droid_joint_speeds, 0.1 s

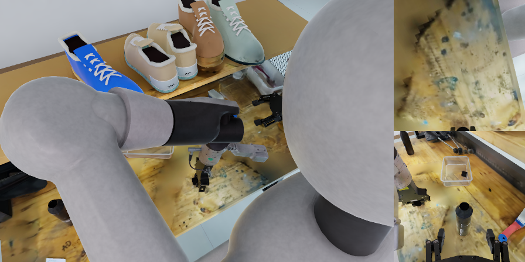R joints -67 74 63 -132 67 25 32, 346 -181 169, 47 73 -49, 84 -54 0, 68. L joints -119 5 126 -109 -66 58 -35, 301 45 25, 7 18 -98, -93 36 0, 24. Camera 15 208 724, 52 -28 -81, -48 -88 0

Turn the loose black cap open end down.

[0.00, 0.00, 0.00, 0.00, 0.00, 0.00, 0.00, 0.01, 0.02, -0.01, -0.01, 0.01, 0.00, 0.01, 0.00, 1.00]
